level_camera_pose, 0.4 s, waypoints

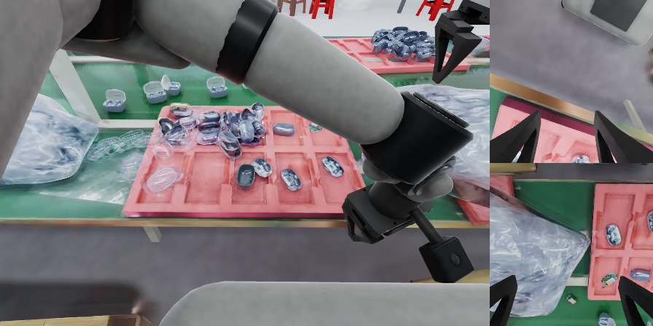R 335 165 342, 1 100 0, -100 1 1, 89. L 204 368 202, 0 100 6, -92 3 -40, 46. Base. Camera 455, 0 72 70, 100 0 0
R584541336501600500400501501089 L551592301500600506408503460046 B500500500

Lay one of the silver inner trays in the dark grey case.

R584541336500600502400500501089 L551592301500600506408503461046 B519498500
